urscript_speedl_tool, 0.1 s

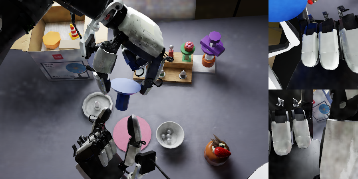R -73 538 226, 32 -17 93, 95 6 -31, 38, tips 40 103 69, 43 40 74, 22 73 5, 37 71 -9, 48 71 -25. L -54 489 268, -6 47 -88, 93 35 13, 59, tips 43 -114 73, 43 -29 76, 22 -72 11, 34 -72 -3, 47 -70 -18. Camera 712, -7 88 47, 100 8 0

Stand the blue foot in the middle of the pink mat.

speedl(in_tool([0.033, 0.002, 0.054, -0.01, 0.00, 0.03]), a=5) # right
rq_move(156) # right
set_thumb([0.000, 0.000, 0.000]) # right
set_index([0.000, 0.000, 0.000]) # right
set_middle([0.000, 0.000, 0.000]) # right
set_ring([0.000, 0.000, 0.000]) # right
set_little([0.000, 0.000, 0.000]) # right
speedl(in_tool([0.000, 0.000, 0.000, 0.00, 0.00, 0.00]), a=5) # left
rq_move(131) # left
set_thumb([0.000, 0.000, 0.000]) # left
set_index([0.000, 0.000, 0.000]) # left
set_middle([0.000, 0.000, 0.000]) # left
set_ring([0.000, 0.000, 0.000]) # left
set_little([0.000, 0.000, 0.000]) # left
